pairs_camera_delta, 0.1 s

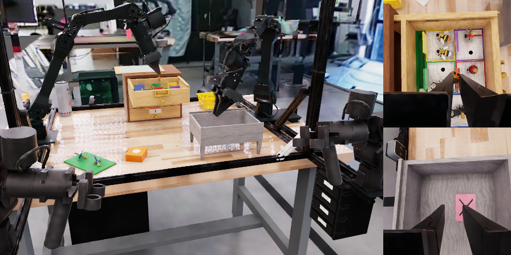R 86 -52 1161, -43 90 10, -23 -21 95, 18. L -132 -219 1316, 37 83 42, 22 36 -91, 7. Camera 503, 0 -93 -36

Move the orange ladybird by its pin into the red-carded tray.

R: position x=+0 y=+0 z=+0 grip=+1 | L: position x=-6 y=+13 z=-26 rotation rx=-0.8 ry=+4.2 rz=+3.8 grip=-1
